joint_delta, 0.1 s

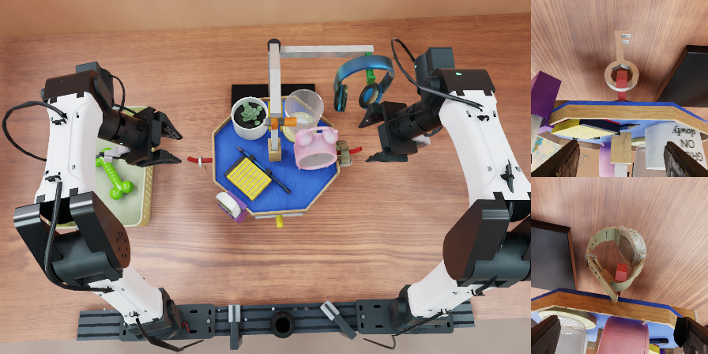R joints -1 105 89 -73 -30 80, 345 -180 165, 4 49 -87, -99 -12 -11, 73. L joints 11 109 94 -84 37 -76, 339 217 174, 0 -62 -79, 100 1 -1, 51. Camera 33 31 895, 32 0 -95, -2 -100 -1

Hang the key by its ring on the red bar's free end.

done
